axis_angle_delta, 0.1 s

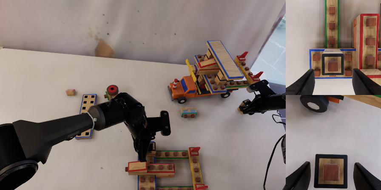R 527 -426 44, 43 25 -87, 52 -85 1, 52. L 264 -18 122, 3 -24 -97, -99 -14 0, 49. Camera 2 -36 733, 60 8 -79, 13 -99 0

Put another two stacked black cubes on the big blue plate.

right position: 0.0 0.1 0.0; rotation: 0.63 0.10 -0.77 0.6; gripper: 1.3
left position: 0.5 0.2 0.3; rotation: -0.42 -0.45 0.79 1.0; gripper: 4.9
